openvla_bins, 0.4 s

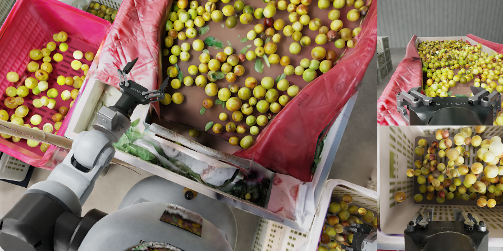R 452 324 1039, 0 17 99, -28 95 -16, 41. L -97 -169 1006, 47 -79 40, 87 48 -9, 102. Camera 1160, 0 -18 -98

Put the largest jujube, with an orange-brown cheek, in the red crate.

128 128 124 127 128 128 102 128 128 128 128 128 128 255
